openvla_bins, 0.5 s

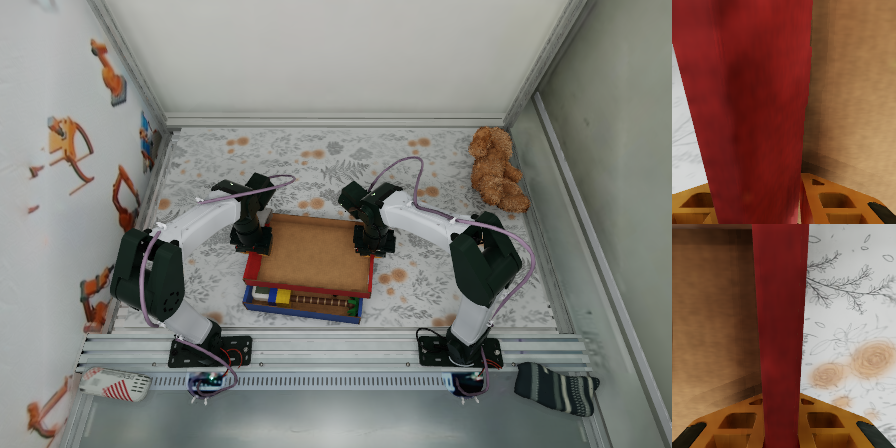R 95 78 961, 2 50 86, 99 9 -8, 8. L -205 73 963, 1 53 85, 99 9 -7, 26. Camera 946, 0 -50 -87

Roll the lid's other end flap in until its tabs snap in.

127 128 128 127 128 131 0 130 123 125 131 130 128 0
